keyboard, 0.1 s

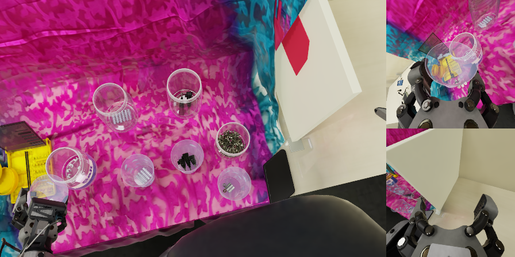R 427 699 265, -58 28 76, 80 2 60, 121. L -355 857 58, -16 42 89, 82 56 -12, 88. Camera 1046, 0 97 25, 100 0 0

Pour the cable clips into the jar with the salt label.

L> d14 f10 s9 i2 l6 x12
